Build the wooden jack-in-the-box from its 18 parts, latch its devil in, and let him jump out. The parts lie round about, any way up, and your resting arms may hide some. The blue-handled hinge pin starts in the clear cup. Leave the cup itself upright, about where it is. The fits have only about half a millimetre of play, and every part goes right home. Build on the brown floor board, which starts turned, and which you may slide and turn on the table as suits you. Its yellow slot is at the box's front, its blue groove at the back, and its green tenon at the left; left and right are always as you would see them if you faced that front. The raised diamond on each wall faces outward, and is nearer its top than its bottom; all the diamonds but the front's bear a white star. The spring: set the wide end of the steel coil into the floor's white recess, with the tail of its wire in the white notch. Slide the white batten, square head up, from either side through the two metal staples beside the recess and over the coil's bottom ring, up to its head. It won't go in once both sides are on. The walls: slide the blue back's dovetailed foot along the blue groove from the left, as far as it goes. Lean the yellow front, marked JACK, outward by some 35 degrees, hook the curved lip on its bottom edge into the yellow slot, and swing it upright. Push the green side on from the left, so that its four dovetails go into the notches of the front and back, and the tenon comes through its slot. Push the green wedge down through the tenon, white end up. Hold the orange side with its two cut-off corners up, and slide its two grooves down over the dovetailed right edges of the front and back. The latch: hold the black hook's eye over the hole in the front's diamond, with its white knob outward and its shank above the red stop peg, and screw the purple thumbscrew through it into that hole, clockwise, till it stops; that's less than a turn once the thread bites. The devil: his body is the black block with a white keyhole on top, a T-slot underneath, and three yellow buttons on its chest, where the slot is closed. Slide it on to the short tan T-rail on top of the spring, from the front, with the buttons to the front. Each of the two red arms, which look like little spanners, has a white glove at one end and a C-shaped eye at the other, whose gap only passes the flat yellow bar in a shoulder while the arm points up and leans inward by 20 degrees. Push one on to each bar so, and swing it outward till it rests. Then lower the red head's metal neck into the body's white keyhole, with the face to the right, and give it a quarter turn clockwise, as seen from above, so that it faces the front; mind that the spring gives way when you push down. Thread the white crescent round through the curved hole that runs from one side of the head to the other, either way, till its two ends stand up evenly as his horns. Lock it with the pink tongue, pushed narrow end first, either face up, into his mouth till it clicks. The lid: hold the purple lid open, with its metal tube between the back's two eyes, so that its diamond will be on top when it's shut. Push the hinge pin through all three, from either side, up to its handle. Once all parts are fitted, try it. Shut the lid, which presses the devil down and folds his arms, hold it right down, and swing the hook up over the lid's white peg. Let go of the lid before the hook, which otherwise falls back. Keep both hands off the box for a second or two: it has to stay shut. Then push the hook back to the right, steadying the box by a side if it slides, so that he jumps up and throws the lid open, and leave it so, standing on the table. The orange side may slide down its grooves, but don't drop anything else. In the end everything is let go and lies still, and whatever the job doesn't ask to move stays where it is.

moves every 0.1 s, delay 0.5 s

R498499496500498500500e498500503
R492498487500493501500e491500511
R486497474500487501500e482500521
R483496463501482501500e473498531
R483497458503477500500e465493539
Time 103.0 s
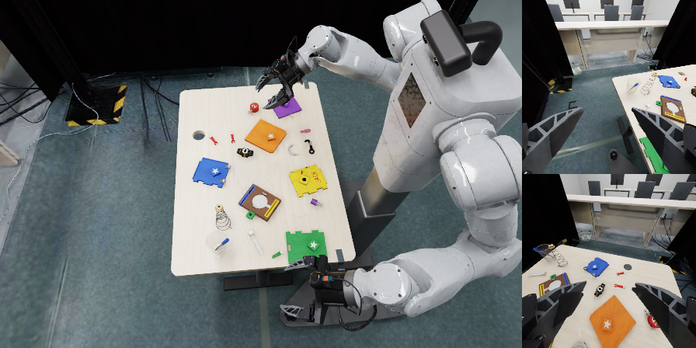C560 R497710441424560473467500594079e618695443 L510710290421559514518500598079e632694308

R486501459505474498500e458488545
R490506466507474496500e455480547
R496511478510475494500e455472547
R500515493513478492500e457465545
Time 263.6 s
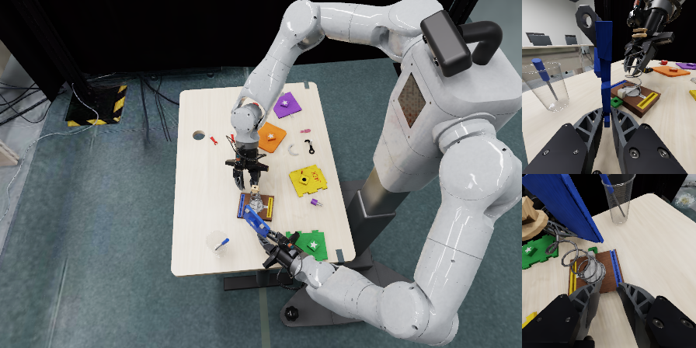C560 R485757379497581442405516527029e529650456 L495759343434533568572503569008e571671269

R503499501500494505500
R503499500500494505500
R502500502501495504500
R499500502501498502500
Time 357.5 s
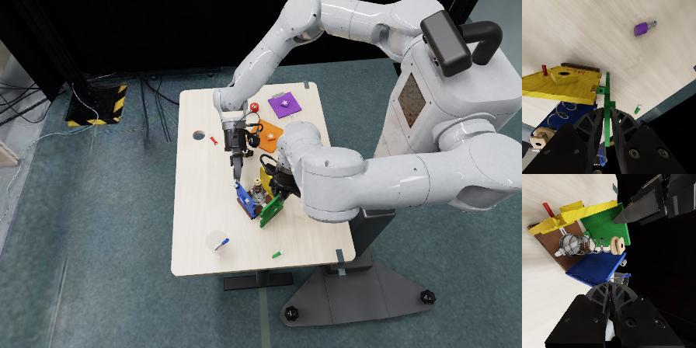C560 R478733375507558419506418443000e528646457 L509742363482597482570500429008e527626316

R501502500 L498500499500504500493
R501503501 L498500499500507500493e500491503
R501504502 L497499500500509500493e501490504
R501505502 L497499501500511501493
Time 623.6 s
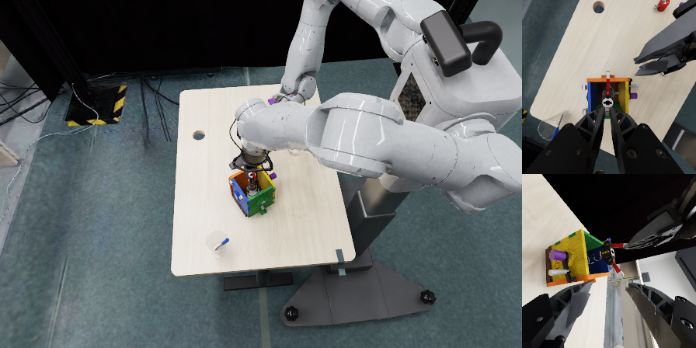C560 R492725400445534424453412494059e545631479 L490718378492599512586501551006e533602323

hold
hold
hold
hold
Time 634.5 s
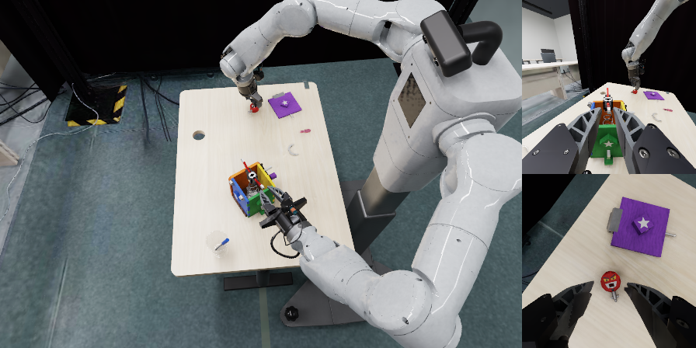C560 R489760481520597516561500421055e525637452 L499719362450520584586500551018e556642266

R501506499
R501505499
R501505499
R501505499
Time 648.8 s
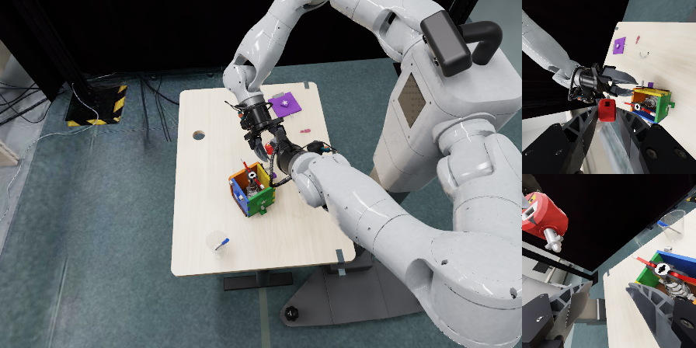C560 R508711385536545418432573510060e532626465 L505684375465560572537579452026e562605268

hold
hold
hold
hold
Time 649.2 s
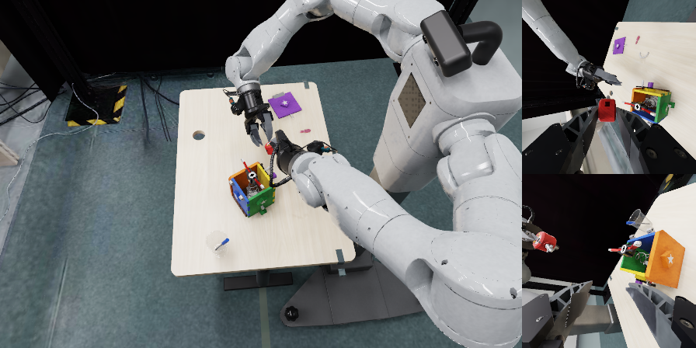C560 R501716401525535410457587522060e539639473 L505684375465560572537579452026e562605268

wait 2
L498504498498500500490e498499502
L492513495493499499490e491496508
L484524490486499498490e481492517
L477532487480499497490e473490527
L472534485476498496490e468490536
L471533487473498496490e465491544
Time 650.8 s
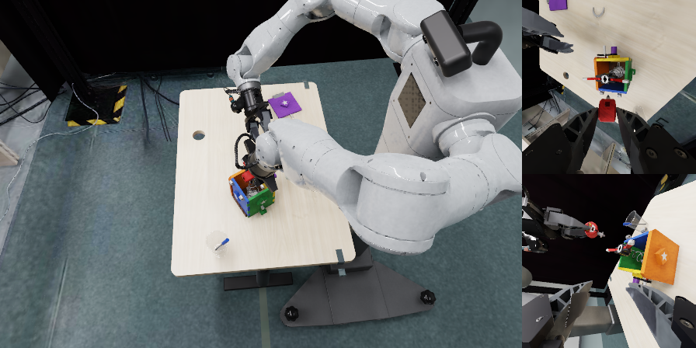C560 R500716403524535409458588523060e540640474 L488706366471594519548532418026e540599297

L506501514495499499490e498506519
L503501506e499503507
hold
hold
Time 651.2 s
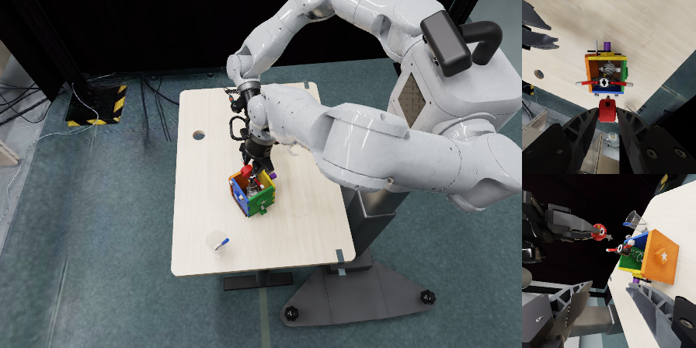C560 R500716403524535409458588523060e540640474 L488710373476597493552506415026e533601319

hold
hold
hold
hold
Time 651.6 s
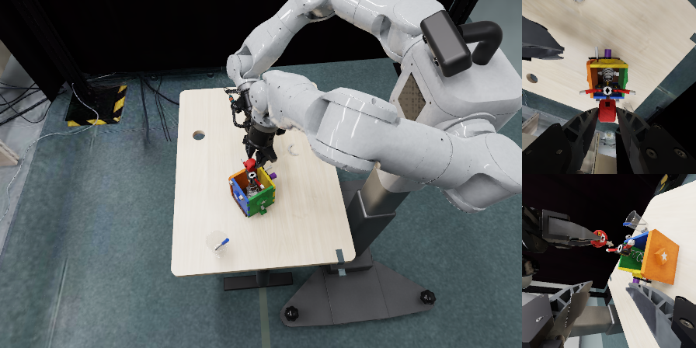C560 R500716403524535409458588523060e540640474 L490710378478597486553500415026e532603327

R500506500 L500503500
R500511500 L500505500
R500512499 L500506500
R500506499 L500504499
R499505499 L500503499
R499505499 L500503500
R499505499 L500504500
R499504499 L500503500
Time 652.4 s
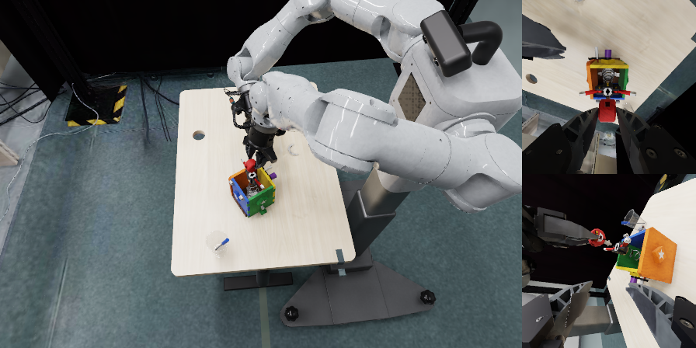C560 R501719403524535409459588523060e539641473 L490711378478597486553500415026e532604327

R499505498 L500503499
R500505498 L499503499
R500504499 L500503499
hold
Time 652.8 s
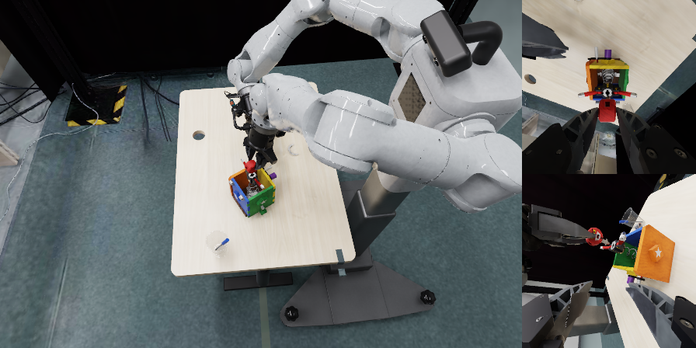C560 R501721403524535409459588523060e538643472 L490713378478597486553500415026e532605327

hold
R499499498
R499499498
hold
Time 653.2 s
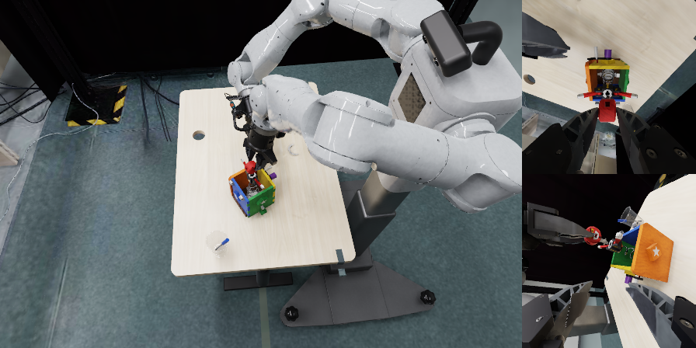C560 R501724403524535409459588523060e538644471 L490714378478597486554500416026e531605327

hold
hold
hold
hold
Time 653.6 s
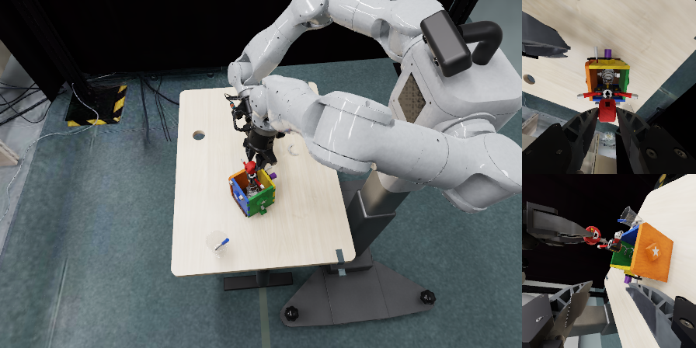C560 R501724403524535409459588523060e538645471 L490714378478597486554500416026e531606327

hold
hold
L500502501
L501503502499500501490
L500502501
L500500501
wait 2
L500501500
L500502500
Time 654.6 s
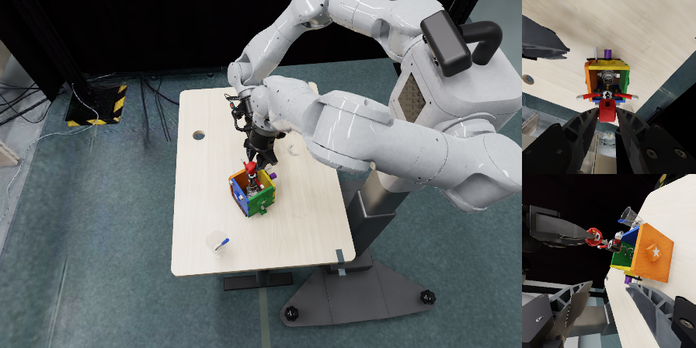C560 R500724403524535409459588523060e538645470 L490715378477596486553500415026e531606328

L500504500
L499504500
L499504500
L499504500
L500504500
L499503500
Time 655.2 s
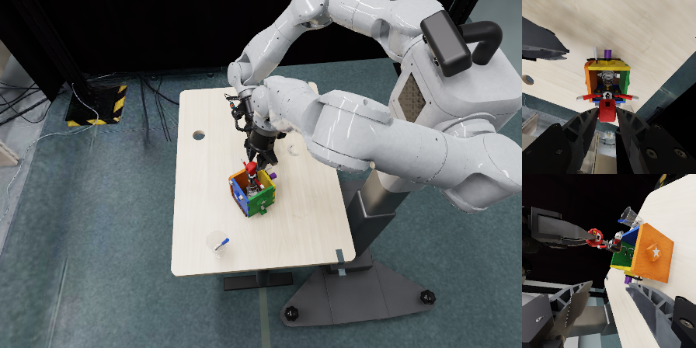C560 R500724403524535409459588523060e538645470 L490715378477596485553500415026e531606329

L499503500
L499504500
L500505500
L500505499
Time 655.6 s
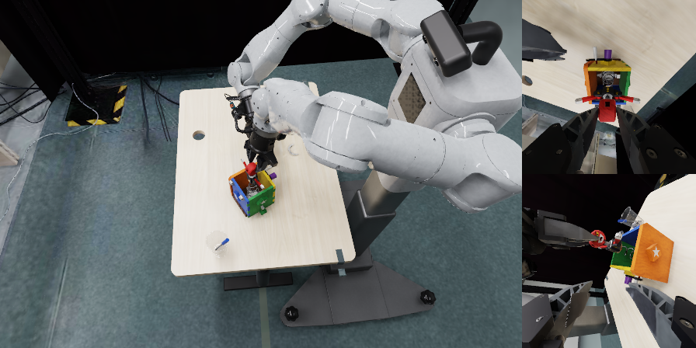C560 R500724403524535409459588523060e538645470 L490717378477596485553500415026e531607329

L500505499
L500505499
L500505499
L500505499
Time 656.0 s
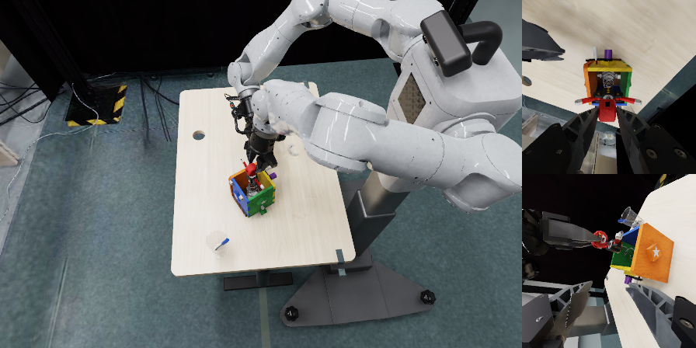C560 R500724403524535409459588523060e538645470 L490718379477596486553500415026e531608329

L500506500
L500506500
L500506499
L500505499
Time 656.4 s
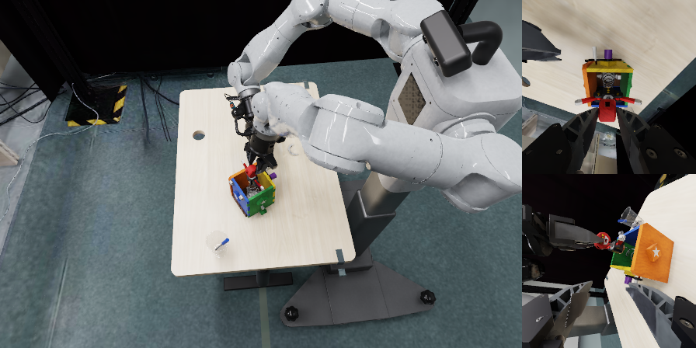C560 R500724403524535409459588523060e538645470 L490720378477596486553500415026e530609330

L500506499
L500506499
L500506499
L500505499
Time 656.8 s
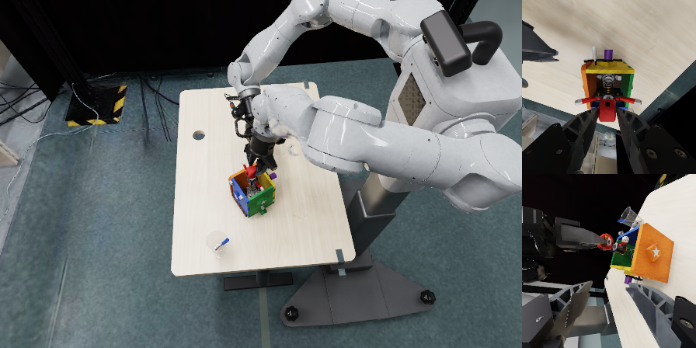C560 R500724403524535409459588523060e538645470 L490722378477596486553500415026e530611330

L500506499
L500506499
L500506499
L500505499
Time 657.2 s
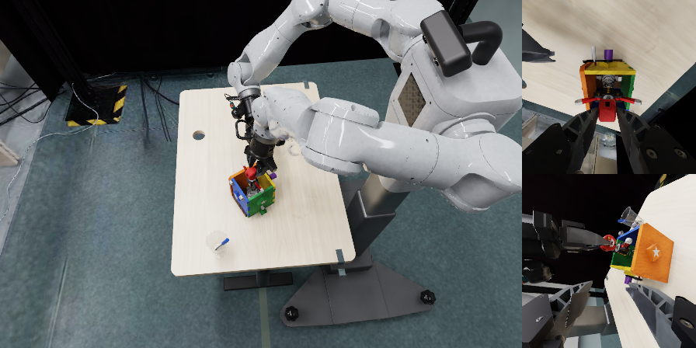C560 R500724403524535409459588523060e538645470 L490724378477596486553500415026e529612330

L500506499
L500506499
L500506499
L500506499
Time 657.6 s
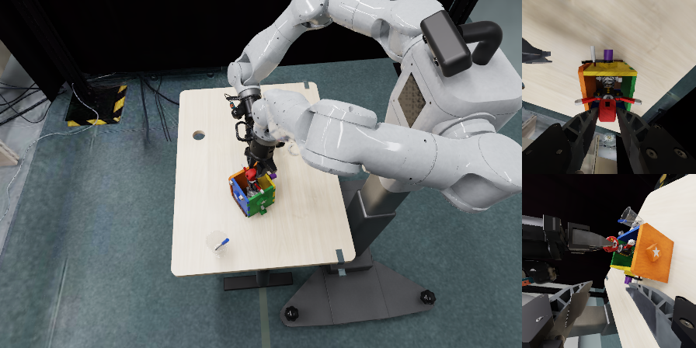C560 R500724403524535409459588523060e538645470 L490726378477596486553500415026e529613331

L500506499e498508497
L500505499e498508496
L501505500
L501504500
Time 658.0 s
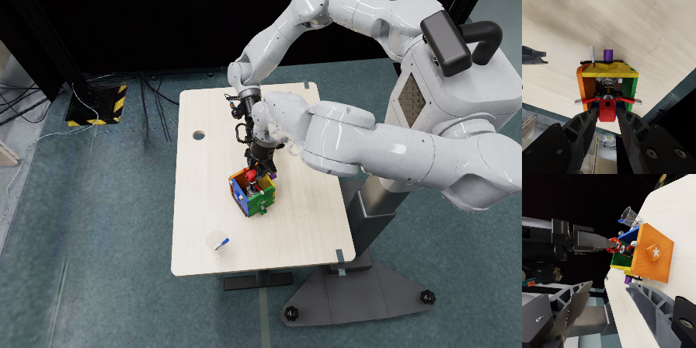C560 R500724403524535409459588523060e538645470 L490728378477596486553500415026e529615331

L500501499
L500497499
L500495499
L500495499
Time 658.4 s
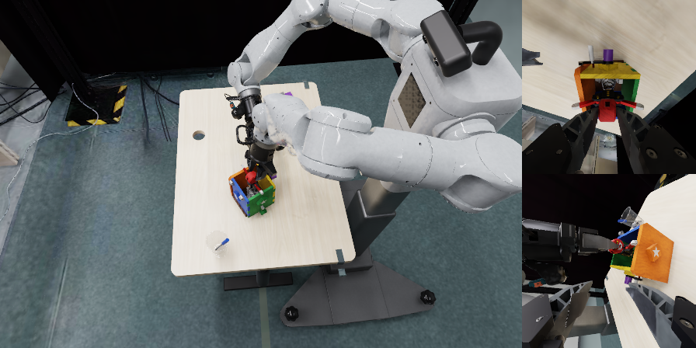C560 R500724403524535409459588523060e538645470 L490730378477596485553500415026e528617331

L500495499
L500495500
L500494500
L501495499
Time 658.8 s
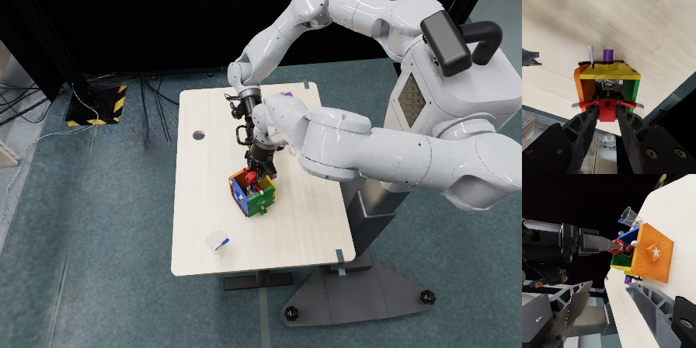C560 R500724403524535409459588523060e538645470 L490730378477596485553500415026e528617331

L500495499
L500494499
L500494499
L500494500
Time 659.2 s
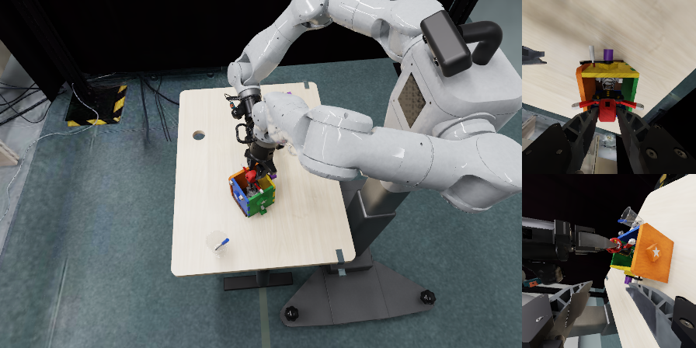C560 R500724403524535409459588523060e538645470 L490728378477596485553500415026e528616330

L500495500
L500494499
L501494499
L500494499
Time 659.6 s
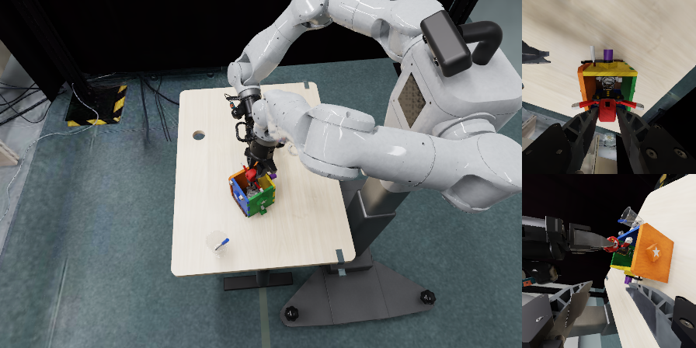C560 R500724403524535409459588523060e538645470 L490726378477596485553500415026e529615330

L500497499
hold
hold
hold
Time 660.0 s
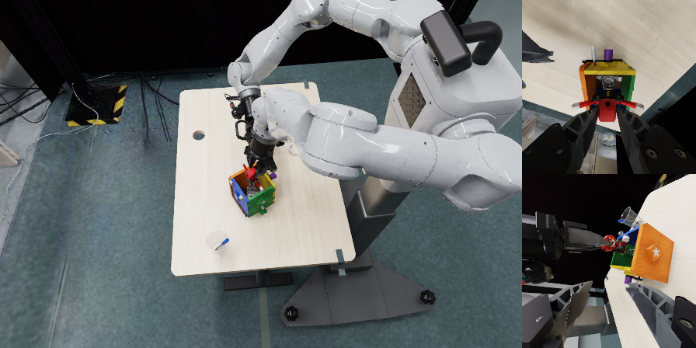C560 R500724403524535409459588523060e538645470 L490724378477596485553500415026e529613329

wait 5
L500500500500507500490
L500499500501515499490
L500499499501518499490
L500499498500518499490
L500500499500518499490
L500500499500517500490
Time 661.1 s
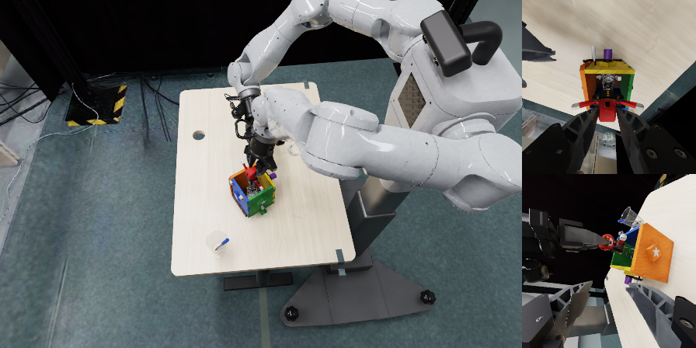C560 R500724403524535409459588523060e538645470 L490723378477596486552500414026e529612329

L500500498500517501490
L500500498500518501490
L500500498500518500490
L500500499500517501490
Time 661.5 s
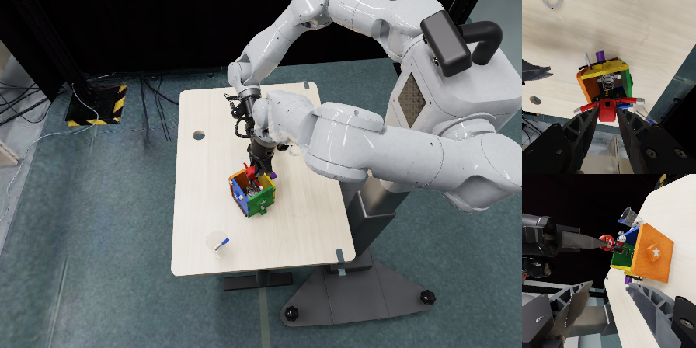C560 R500724403524535409459588523060e538645470 L490723379476597493528500404026e530609326

L500499499500517501490
L500499498500518501490
L499499498500518500490
L500500498499517499490
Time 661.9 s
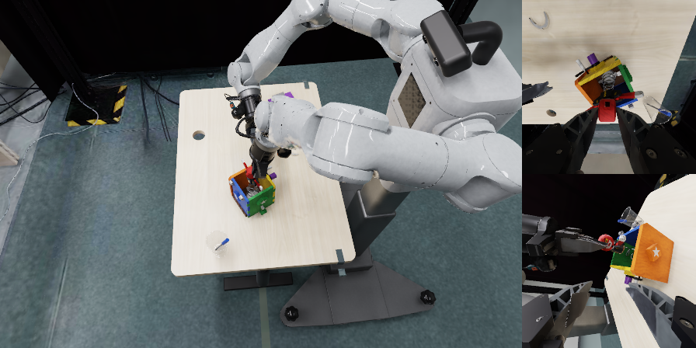C560 R500724403524535409459588523060e538645470 L490722378474597500502501400026e531607323

L499500499499517499490
L499500499500518499490
L498499498500517500490
L498499498500517500490
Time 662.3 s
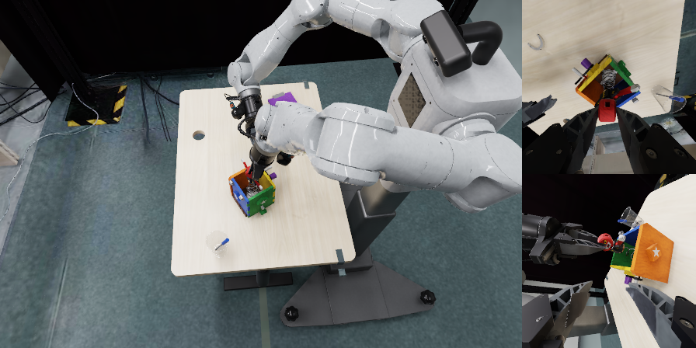C560 R500724403524535409459588523060e538645470 L490722378474596507476501403026e532605321

L499500499500517500490
L499500499500517500490
L499499499500517500490
L498499498501517500490
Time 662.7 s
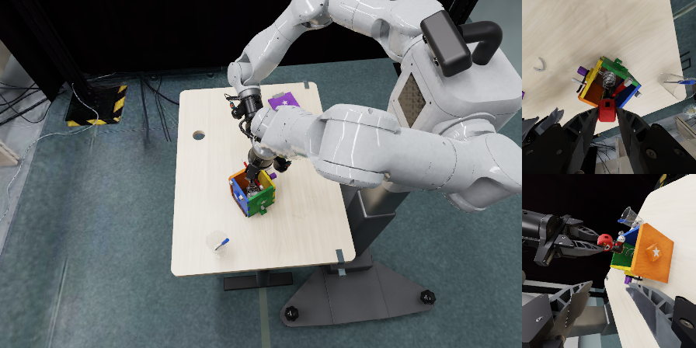C560 R500724403524535409459588523060e538645470 L490722378478597513451501413026e532604319

L498500498501517501490
L499500498501517501490
L499499499501509501490
L498498499501500501490
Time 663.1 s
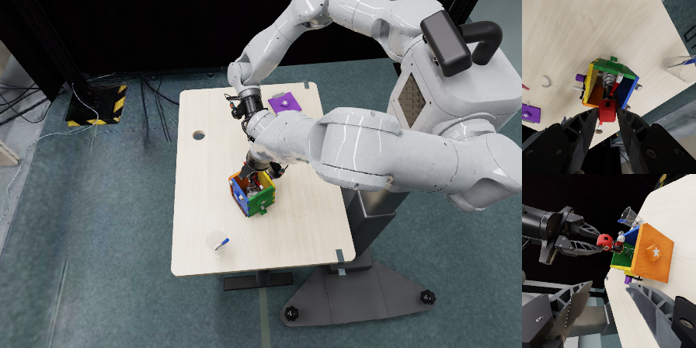C560 R500724403524535409459588523060e538645470 L490722378482597518430501429026e533603318

hold
hold
hold
hold
